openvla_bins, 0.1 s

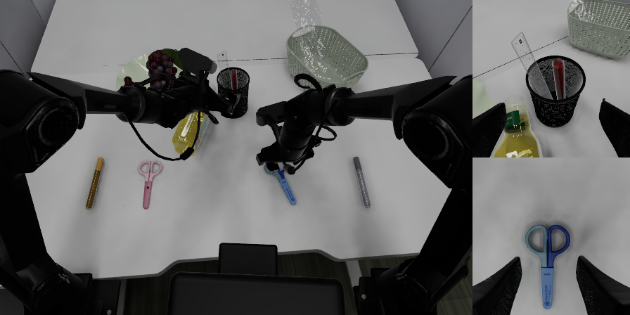R 107 13 762, -7 43 90, 93 -30 22, 57. L -44 -161 783, 44 -33 84, 85 45 -27, 99. Camera 697, 1 -54 -84

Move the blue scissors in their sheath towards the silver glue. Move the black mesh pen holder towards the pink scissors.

129 130 126 125 130 127 149 128 128 128 128 128 128 255
